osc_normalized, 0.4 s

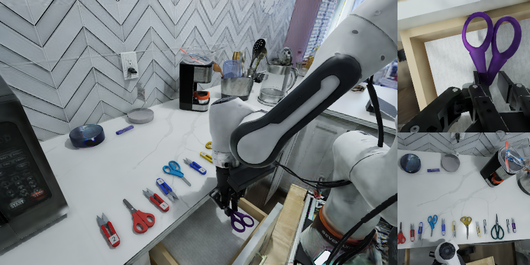R 271 131 -40, -27 9 -96, 35 94 -1, 28. Camera 152 512 478, 48 -70 -53, -81 -59 5

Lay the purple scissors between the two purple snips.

[-0.151, 0.005, 0.432, 0.060, 0.194, 0.008, 0.99]
